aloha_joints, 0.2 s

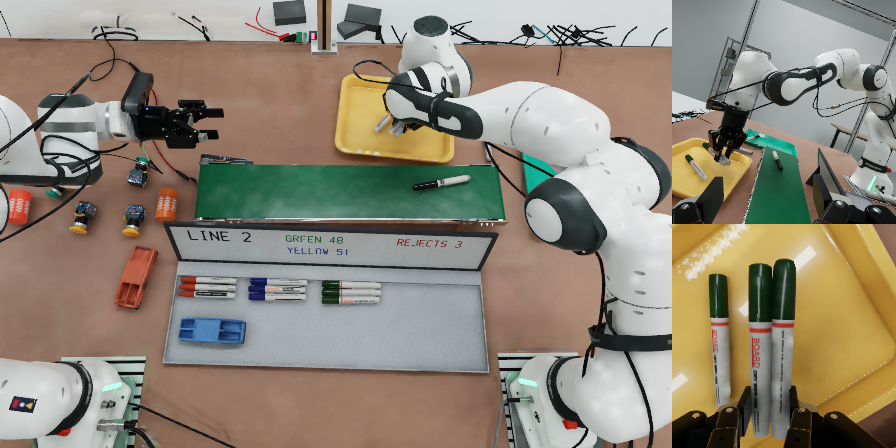R joints 22 49 3 -75 -3 124 68, 670 -211 64, -1 0 -100, -66 -75 1, 34. L joints -9 25 7 -120 -94 89 125, 547 229 258, 0 -100 0, -94 0 34, 76. Camera 7 3 1092, 34 -3 -94, -1 -100 3
[-0.151, 0.443, 0.120, -2.088, -1.632, 1.554, 2.189, 0.85, 0.386, 0.852, 0.056, -1.316, -0.053, 2.163, 1.187, 0.38]

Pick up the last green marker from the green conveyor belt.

[-0.151, 0.443, 0.120, -2.088, -1.632, 1.554, 2.189, 0.86, 0.394, 0.942, 0.055, -1.244, -0.054, 2.188, 1.194, 0.00]
